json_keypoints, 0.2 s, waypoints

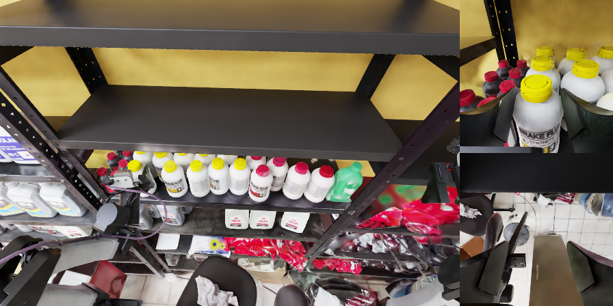R 275 -563 195, 46 1 -89, 1 -100 -1, 87. L 382 358 137, 93 19 32, 21 -98 -4, 67. Camera -49 9 703, 68 3 -74, 5 -100 0
{"right": {"points": [219.6, -564.6, 301.9, 274.3, -509.8, 195.8, 275.1, -616.8, 194.9]}, "left": {"points": [270.6, 335.3, 97.9, 391.0, 315.2, 135.1, 373.0, 400.0, 138.2]}}

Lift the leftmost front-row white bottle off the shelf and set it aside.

{"left": {"points": [277.6, 336.6, 106.1, 396.7, 316.3, 146.8, 379.6, 400.6, 148.1]}}
